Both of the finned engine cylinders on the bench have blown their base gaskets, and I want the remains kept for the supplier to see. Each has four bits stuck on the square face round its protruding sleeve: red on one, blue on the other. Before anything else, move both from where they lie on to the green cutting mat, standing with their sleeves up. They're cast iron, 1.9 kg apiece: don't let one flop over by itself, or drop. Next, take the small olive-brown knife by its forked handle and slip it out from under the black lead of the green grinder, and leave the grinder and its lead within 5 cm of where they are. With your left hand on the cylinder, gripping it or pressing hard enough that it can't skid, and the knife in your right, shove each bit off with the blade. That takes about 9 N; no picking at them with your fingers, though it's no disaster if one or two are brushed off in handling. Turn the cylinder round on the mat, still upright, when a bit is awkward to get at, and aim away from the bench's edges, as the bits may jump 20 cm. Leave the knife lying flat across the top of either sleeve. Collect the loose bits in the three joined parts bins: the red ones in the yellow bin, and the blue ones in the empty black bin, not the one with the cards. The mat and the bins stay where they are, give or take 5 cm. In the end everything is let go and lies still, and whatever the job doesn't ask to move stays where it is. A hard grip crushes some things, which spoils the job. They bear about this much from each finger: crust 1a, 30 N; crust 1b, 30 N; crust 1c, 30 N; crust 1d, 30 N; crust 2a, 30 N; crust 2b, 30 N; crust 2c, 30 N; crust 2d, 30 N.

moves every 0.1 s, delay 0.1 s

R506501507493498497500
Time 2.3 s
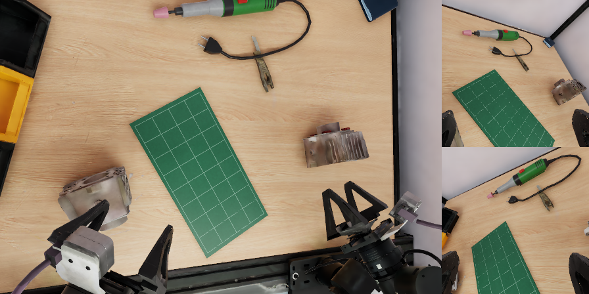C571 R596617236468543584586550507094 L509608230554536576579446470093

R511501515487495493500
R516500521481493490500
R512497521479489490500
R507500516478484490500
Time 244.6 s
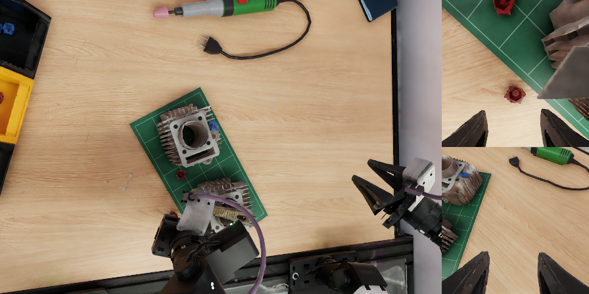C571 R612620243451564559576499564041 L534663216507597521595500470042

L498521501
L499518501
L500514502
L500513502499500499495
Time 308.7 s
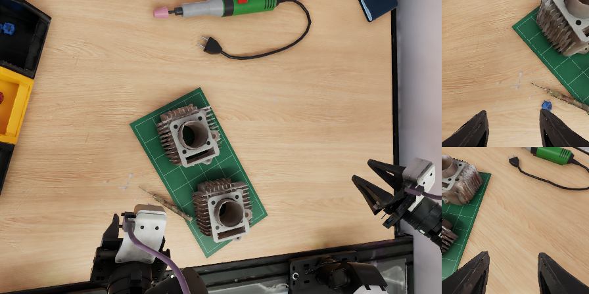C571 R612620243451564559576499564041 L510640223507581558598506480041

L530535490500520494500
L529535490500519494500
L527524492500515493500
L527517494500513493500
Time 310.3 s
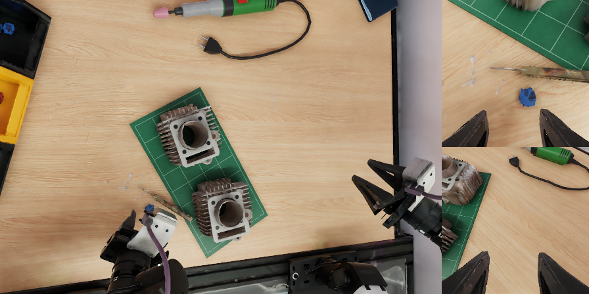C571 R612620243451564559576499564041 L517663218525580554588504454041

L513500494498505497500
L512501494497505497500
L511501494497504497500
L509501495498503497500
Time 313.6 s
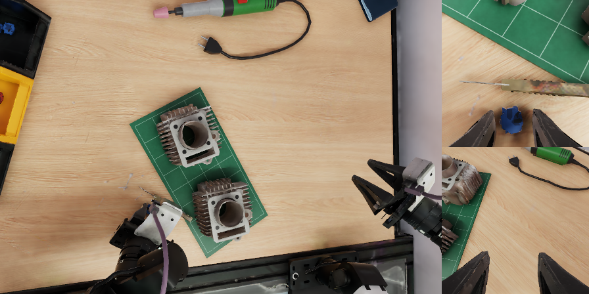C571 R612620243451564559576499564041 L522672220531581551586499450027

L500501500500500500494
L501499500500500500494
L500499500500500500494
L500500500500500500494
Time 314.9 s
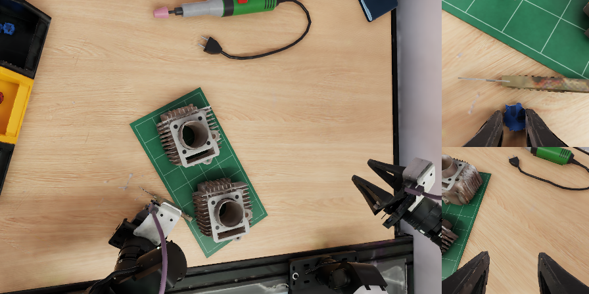C571 R612620243451564559576499564041 L522672220531581550586499449018

L499432503
L497421506
L478440515495498505500
L463460523492498509500
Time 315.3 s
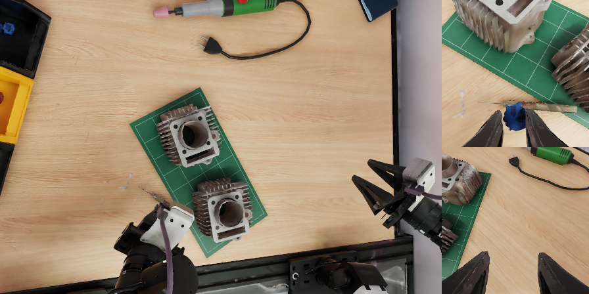C571 R612620243451564559576499564041 L524650224536575555586495450018

L457483528490499510500
L464494526491502508500
L473499524492506505500
L486498515495507503500
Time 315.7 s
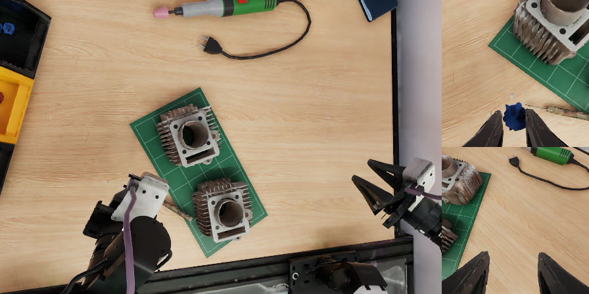C571 R612620243451564559576499564041 L509644236524583551591499459018

L488493520497506501500
L488491524498505500500
L482490533498503499500
L486491526499503499500
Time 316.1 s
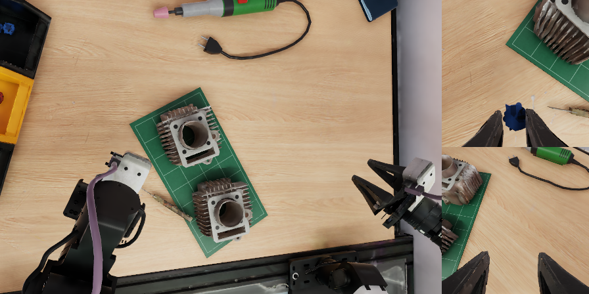C571 R612620243451564559576499564041 L502645244522585547591499459018

L487491526499504499500
L487490528499504499500
L482490536
L485491528
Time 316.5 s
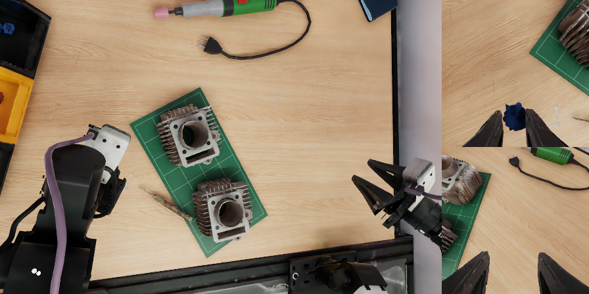C571 R612620243451564559576499564041 L494645253521587545592498460018

L487492526499503499500
L486491528499503499500
L480490536498501499500
L484492527
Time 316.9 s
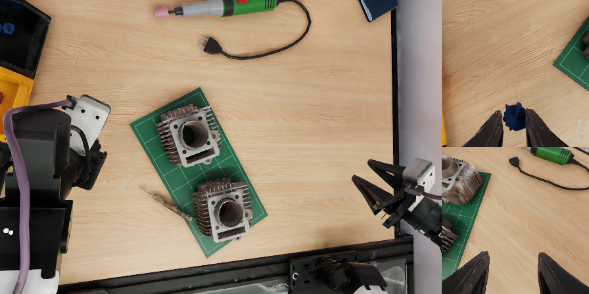C571 R612620243451564559576499564041 L489645260521587544592498460018

L485493524498501500500
L485493524498502499500
L479492533497501499500
L483494526
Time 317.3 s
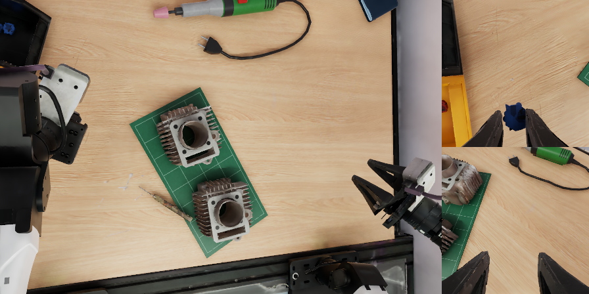C571 R612620243451564559576499564041 L480644271518588543593499463018

L484495524497501499500
L485495523497501499500
L480494532497500499500
L483495525497500499500
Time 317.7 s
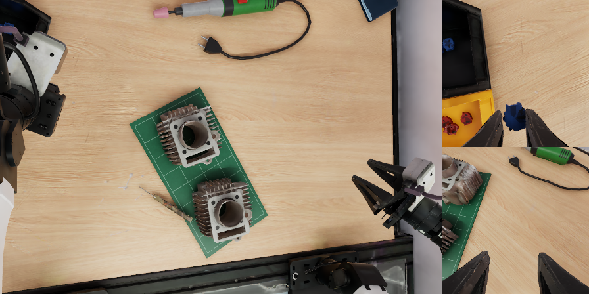C571 R612620243451564559576499564041 L473644281517589542593500464018

L483497523496500499500
L484498522496501499500
L479498530496500499500
L483500522496500499500
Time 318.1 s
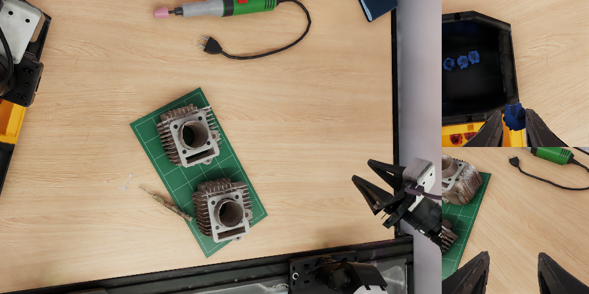C571 R612620243451564559576499564041 L467645289515590541594500465018

L483503520495500498500
L484504520495500498500
L479503529496499499500
L484503520496499499500
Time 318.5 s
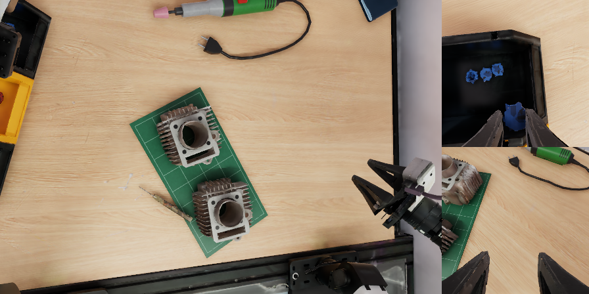C571 R612620243451564559576499564041 L459647300513591539594500467018

L488514513495500498500
L491524508495500499500
L491528512496500499500
L493522509
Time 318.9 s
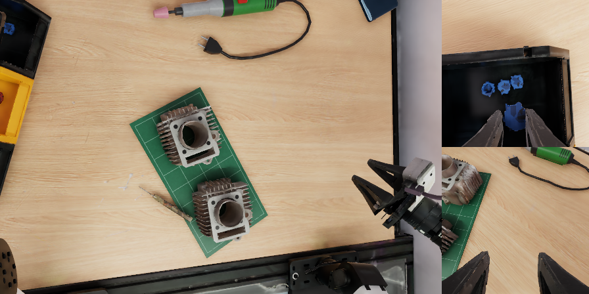C571 R612620243451564559576499564041 L455654304514593535595498468018

L495518507
L497511506
L498510506504500500500
L499516502
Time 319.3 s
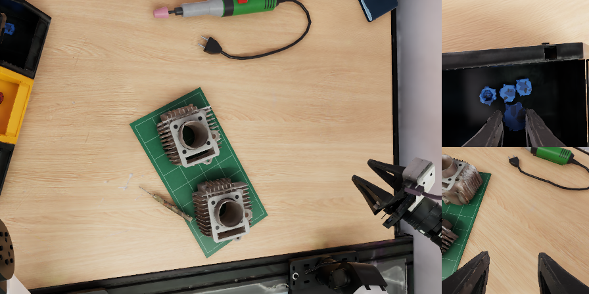C571 R612620243451564559576499564041 L453660306513593535595498468018

L500518500
L500513501
L500511502
L500513500
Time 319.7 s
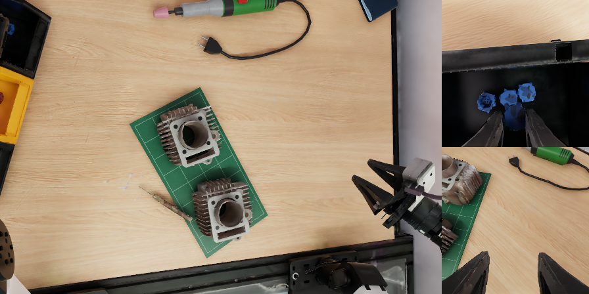C571 R612620243451564559576499564041 L453664306513592536595499468018

L500514499
L500514499
L501511498498500499514
L501508498498500499511
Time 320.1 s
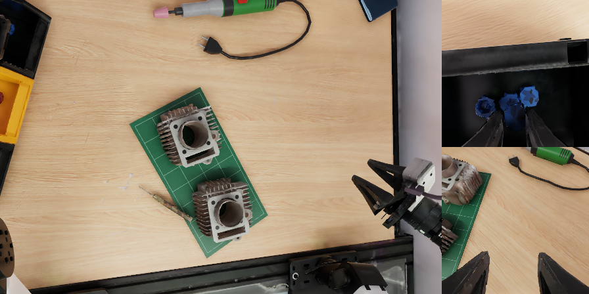C571 R612620243451564559576499564041 L453667306513592536595499468021

L501505497498500499511
L501503498
L501503498
L500503498
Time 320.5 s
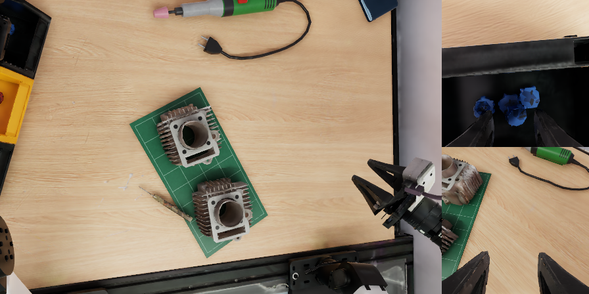C571 R612620243451564559576499564041 L453667306513593536595499468032

L500502498
hold
L501498499
L501498499
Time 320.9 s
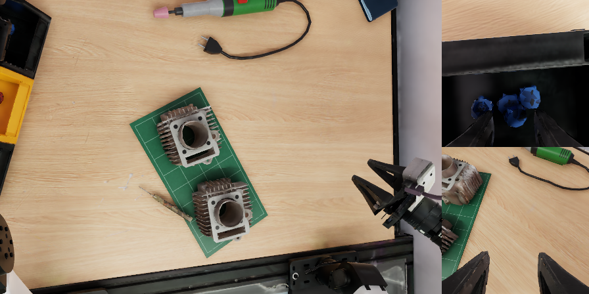C571 R612620243451564559576499564041 L453668306513593535595498468032

L501498499
L501498500
L501498500
L501498500
L501498500
L500498500
hold
L500479500
L500460501
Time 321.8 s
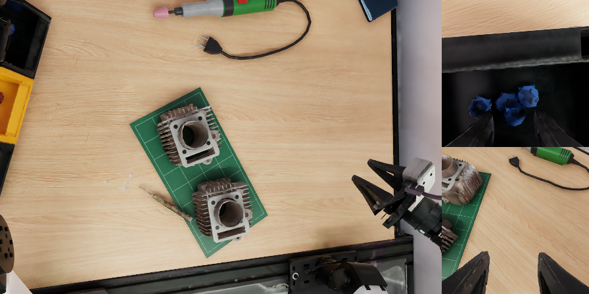C571 R612620243451564559576499564041 L454668305514593534595497468032

L499443501
L499434501
L507440489501505500514
L515447478500510499514
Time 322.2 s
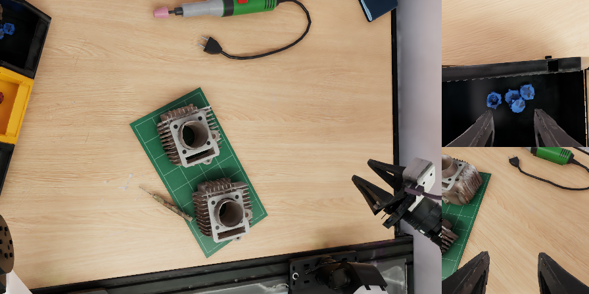C571 R612620243451564559576499564041 L453653308514593535595498468037

L526464465500516498509
L532473462502520498500
L530482468503519499500
L532488471503520499500
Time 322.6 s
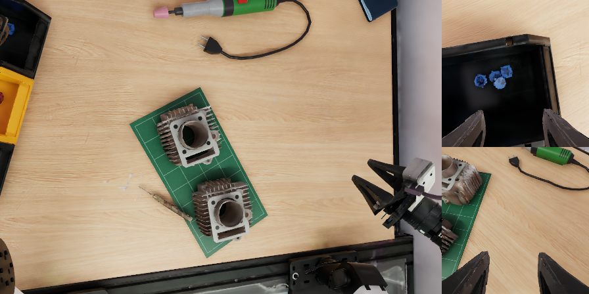C571 R612620243451564559576499564041 L458645297521593530590494456046

L536492473504523499500
L534495475503520499500
L536491474505522498500
L536488473506523498500
